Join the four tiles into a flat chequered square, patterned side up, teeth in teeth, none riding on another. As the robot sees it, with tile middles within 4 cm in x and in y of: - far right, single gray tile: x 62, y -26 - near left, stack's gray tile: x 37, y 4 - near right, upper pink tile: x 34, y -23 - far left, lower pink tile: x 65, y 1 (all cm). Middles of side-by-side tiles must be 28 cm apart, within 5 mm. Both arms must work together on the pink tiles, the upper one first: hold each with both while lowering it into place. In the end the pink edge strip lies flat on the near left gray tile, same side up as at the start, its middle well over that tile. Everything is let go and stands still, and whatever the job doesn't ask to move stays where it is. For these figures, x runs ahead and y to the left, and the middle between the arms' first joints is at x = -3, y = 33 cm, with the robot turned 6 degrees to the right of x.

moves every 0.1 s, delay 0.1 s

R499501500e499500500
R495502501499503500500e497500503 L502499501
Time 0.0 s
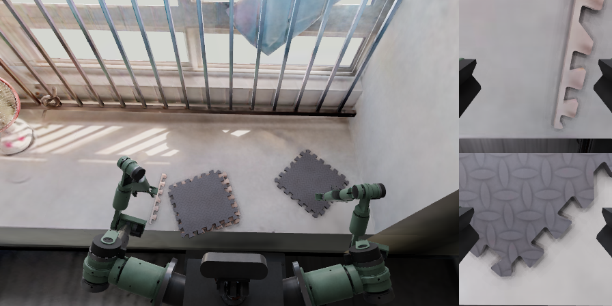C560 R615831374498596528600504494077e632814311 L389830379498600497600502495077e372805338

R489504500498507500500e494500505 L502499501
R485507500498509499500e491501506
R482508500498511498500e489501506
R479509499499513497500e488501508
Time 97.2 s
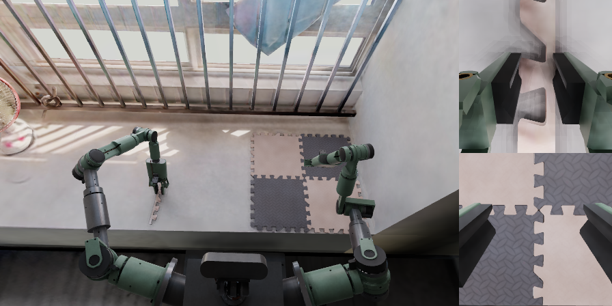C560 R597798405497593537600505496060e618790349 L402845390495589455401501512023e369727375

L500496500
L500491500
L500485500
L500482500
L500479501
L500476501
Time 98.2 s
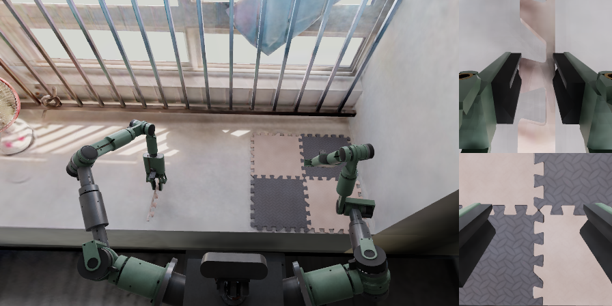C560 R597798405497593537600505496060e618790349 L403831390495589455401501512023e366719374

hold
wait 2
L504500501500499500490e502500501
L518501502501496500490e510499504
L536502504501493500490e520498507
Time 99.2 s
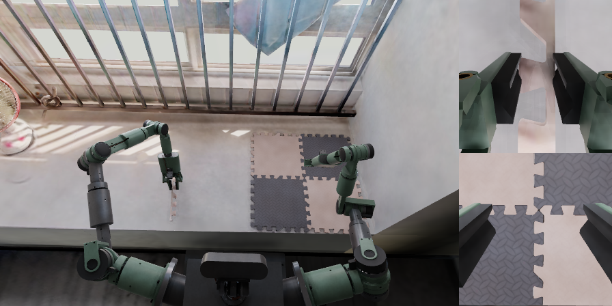C560 R597798405497593537600505496060e618790349 L429832391504590456400501493023e381717377

L597502500501480499490e560494506
L602502498501478500490e564495502
L604502496500476500490e568496497
L602503493499475500490e569496492
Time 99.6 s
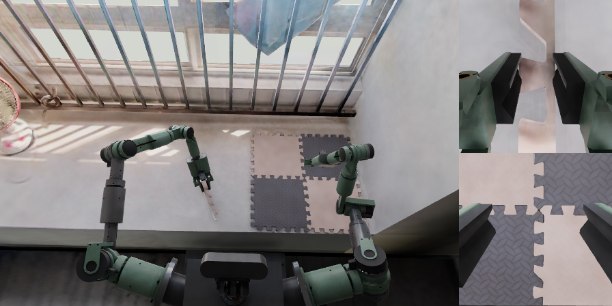C560 R597798405497593537600505496060e618790349 L470833389518590461408501461023e406715378

L599503492499474501490e568497487
L594504490499474501490e566498482
L587504489499475501490e562499479
L579504490499476500490e557500476
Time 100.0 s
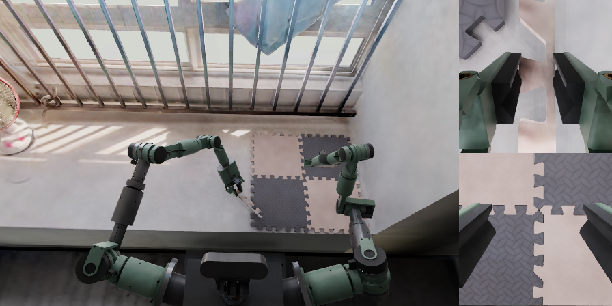C560 R597798405497593537600505496060e618790349 L511834384531590468431498428023e433714371

L571505490500478500490e551501475
L561505490499480500490e544502475
L551503491499483499490e537503477
L539503493500486499490e528502480
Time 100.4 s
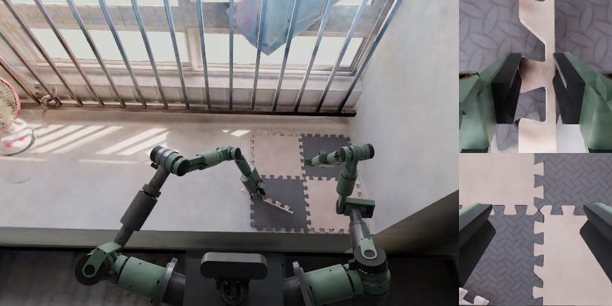C560 R597798405497593537600505496060e618790349 L539836379539589478458497409023e453715361

L528502494500490499490e520501485
L516501496500494500490e512501491
L506501499e505501496
hold
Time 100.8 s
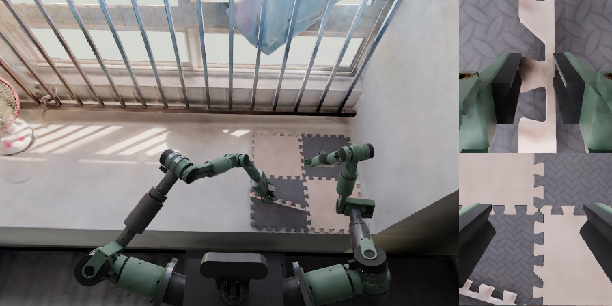C560 R597798405497593537600505496060e618790349 L549837377543589483470496405023e460716355

hold
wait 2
L500502501
L500505502501501499490
L500507502502501499490
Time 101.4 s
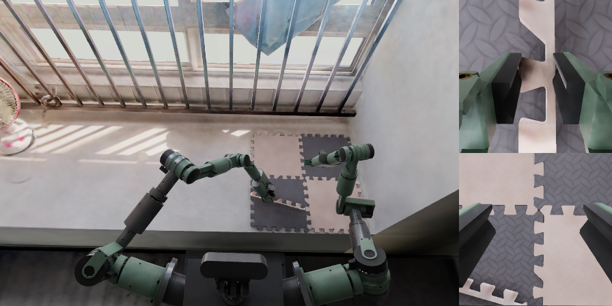C560 R597798405497593537600505496060e618790349 L549837378543589484470498405023e461716355

L500508502
L500508501501500500490
L499508500e494507506
L500506501e492507507
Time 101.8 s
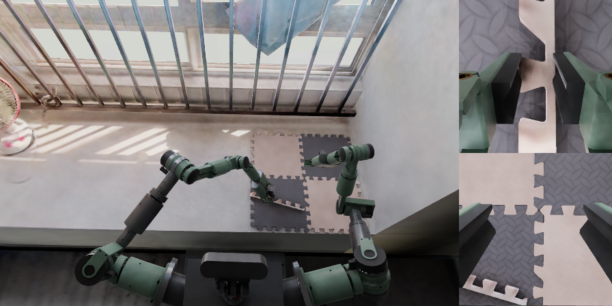C560 R597798405497593537600505496060e618790349 L549841378543589486470499405023e460718356

L500506500
L500504501
L500503500
L500502500
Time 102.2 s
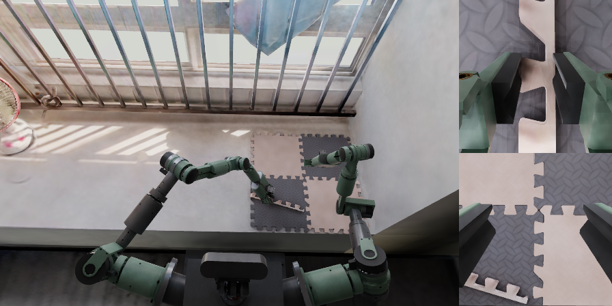C560 R597798405497593537600505496060e618790349 L549843378543589486470499405023e459721357

hold
L500500500501500500528
L500500500501500500528
L499501500500500500526e497502503
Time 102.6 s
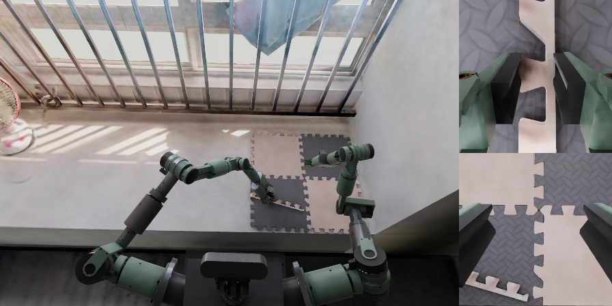C560 R597798405497593537600505496060e618790349 L549843378543589487470500405032e459721357

L500500500500500500509e497502503
hold
hold
hold
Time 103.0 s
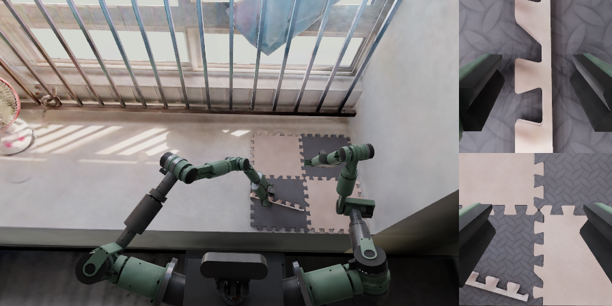C560 R597798405497593537600505496060e618790349 L549843378543589486469500405049e459721358

L500496500
L500492500
L498485500
L496481501
L491476500500500500511
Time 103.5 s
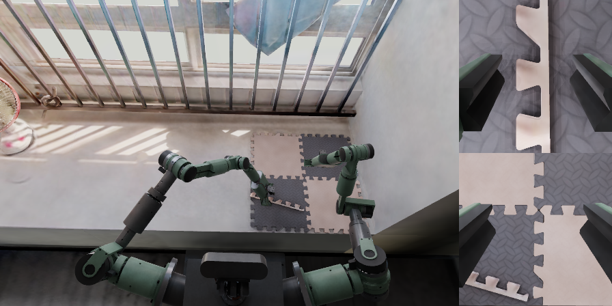C560 R597798405497593537600505496060e618790349 L548839378543589486470500405049e457717358

L485474499500500500511
L481468500501500500509e476467508
L478465499e472464507
L476461499
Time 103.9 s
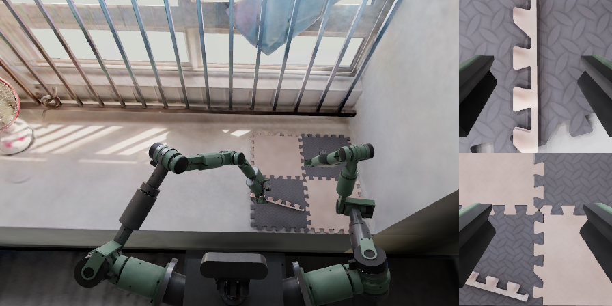C560 R597798405497593537600505496060e618790349 L541828377543589486470500405059e451705360

L475459500
L486475501
L497492501
hold
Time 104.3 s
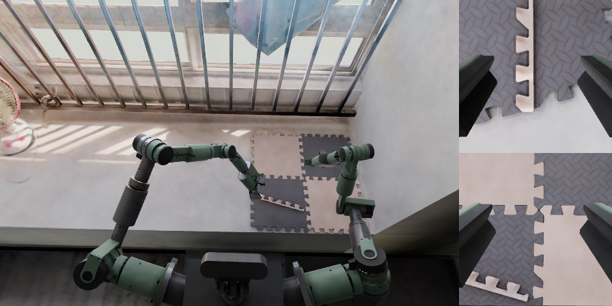C560 R597798405497593537600505496060e618790349 L534815378543589487470501405059e442692361

hold
hold
hold
hold
